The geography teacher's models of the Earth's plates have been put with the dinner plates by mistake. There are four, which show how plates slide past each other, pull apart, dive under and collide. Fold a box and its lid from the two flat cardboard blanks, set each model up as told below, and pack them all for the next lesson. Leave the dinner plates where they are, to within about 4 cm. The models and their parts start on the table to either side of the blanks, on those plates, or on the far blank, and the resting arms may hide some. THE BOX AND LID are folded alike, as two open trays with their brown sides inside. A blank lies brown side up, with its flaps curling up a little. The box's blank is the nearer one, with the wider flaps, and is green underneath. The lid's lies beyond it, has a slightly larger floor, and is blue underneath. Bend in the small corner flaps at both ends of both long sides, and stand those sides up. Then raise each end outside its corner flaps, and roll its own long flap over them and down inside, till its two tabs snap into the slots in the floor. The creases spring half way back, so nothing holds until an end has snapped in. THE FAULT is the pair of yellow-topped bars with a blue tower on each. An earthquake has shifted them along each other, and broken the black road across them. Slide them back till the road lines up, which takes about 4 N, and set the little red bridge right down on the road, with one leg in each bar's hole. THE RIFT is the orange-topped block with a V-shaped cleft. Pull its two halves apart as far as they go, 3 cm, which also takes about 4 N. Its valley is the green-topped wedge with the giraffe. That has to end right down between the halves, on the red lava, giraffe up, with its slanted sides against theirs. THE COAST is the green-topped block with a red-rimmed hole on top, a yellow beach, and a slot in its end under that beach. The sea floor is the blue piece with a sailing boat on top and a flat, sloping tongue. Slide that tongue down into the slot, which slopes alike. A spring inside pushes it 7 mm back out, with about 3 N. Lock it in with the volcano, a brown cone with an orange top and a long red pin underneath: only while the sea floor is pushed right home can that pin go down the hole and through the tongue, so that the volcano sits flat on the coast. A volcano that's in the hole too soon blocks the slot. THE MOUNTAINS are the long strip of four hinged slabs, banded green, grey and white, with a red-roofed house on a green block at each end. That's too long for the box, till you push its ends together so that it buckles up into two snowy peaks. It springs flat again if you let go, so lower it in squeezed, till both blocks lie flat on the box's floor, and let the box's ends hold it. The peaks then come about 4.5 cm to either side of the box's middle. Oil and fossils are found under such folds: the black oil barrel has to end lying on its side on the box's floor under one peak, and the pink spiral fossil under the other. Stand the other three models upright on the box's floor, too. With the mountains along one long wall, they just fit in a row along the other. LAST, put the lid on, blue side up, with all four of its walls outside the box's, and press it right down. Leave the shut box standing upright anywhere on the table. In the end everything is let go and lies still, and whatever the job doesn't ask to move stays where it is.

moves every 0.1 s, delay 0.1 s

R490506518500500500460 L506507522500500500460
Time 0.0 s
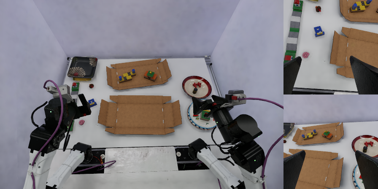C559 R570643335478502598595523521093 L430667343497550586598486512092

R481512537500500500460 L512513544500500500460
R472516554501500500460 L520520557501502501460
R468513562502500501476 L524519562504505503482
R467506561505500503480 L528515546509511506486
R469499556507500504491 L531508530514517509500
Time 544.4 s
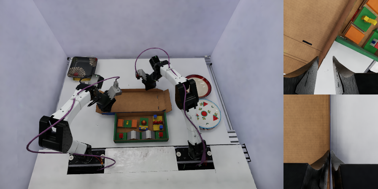C559 R513729402438578490500512599002 L459716357544589509552483416026

R507503504503499497499 L481500478487459517500
R507503504503499498499 L481497478490458517500
R507503504503499498499 L480496479492458516500
R507503504503499497499 L479496480494458515500
R507503504503499497499 L478497480495457515500
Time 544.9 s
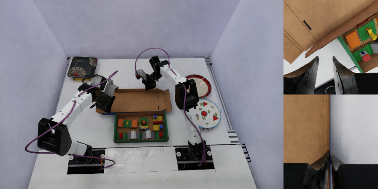C559 R513729402438578490500512599002 L457715355525595517589484456026

R507503504503499498499 L477498479497457514500
R507503504503499498499 L477499478498457514500
R507503504503499498499 L478501479498469513500
R507503504503499498499 L479506480496480512500
R507503504503499497499 L480510480494490511500
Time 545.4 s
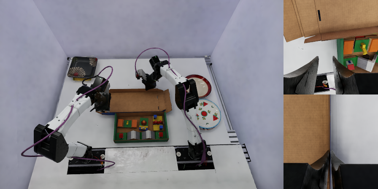C559 R513729402438578490500512599002 L454711355512596527599488497026

R507503504503499497499 L481511481493495510500
R507503504503499498499 L482511481493498510500
R507503504503499498499 L482511481493499510500
R507503504503499498499 L482511481494500510500
R507503504503499498499 L482511481494500510500
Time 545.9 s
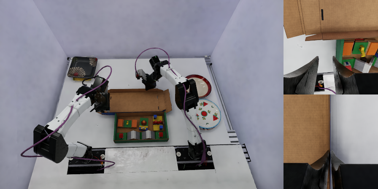C559 R513729402438578490500512599002 L454711355511596527599488502026

R507503504503499498499 L482511481494500510500
R506503503502500498499 L483510482494500510500
R505502502 L483510482494500510500
R503502502 L483510482494500510500
R502501502 L483510482494501510500
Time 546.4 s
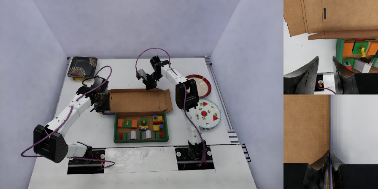C559 R514729402439578490499512599002 L454711355511596527599488503026

R502501501 L483510482494501510500
R502501501 L483510482494501510500
R502501501 L483510482494501510500
R502501501 L483510482494501510500
R502501501 L483510482494501510500
R502500502 L484509483495501509500
R501499502 L488505488496501507500
R500498502 L493501494498501504500
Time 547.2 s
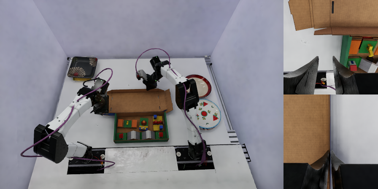C559 R515730402440579490499512599002 L451714350504598522600495504026

R500498502 L496499498
R500498502 L498499499
R500498502 L498499500
R500498502 L498499500
R499498502 L498499500
R499498501 L498499500
R499498501 L498499500
R499498501 L498499500
R499500500 L505503513499501501474
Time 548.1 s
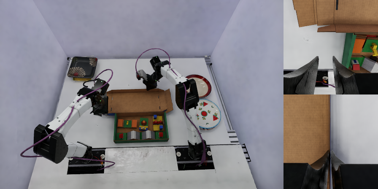C559 R515730402440580491500511599002 L450714350503598521600497503026

R499502500500500500499 L511506526498501501474
L517510539497501500484
L522511547498501499500
L523511548499501498500
L523509547
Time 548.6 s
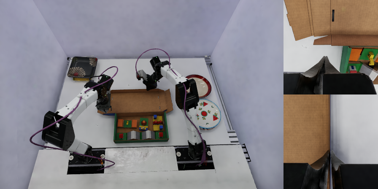C559 R515731402440580491500511599002 L454719360500599514600500502000

L519512537501500497500
L515516526501500496500
L510519516501500496500
L509520512502500496500
L508523510502500496500
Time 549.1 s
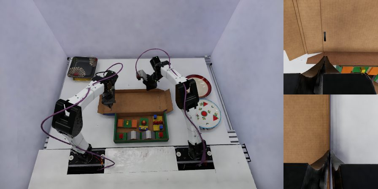C559 R515731402440580491500511599002 L457724368500599515600499502000

L506528506
L505530505
L506528505
L506523506
L506519506
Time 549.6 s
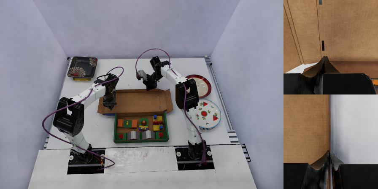C559 R515731402440580491500511599002 L457732368500599515600500502000

L506517506
L505517505
L505515504
L504515503
L504516502
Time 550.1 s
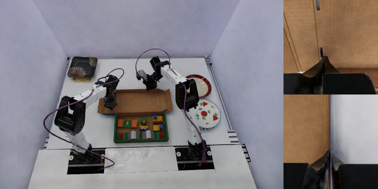C559 R515731402440580491500511599002 L458735369501599516600499502000

L504517502
L504515502
L504512502
L504510502
L504509502
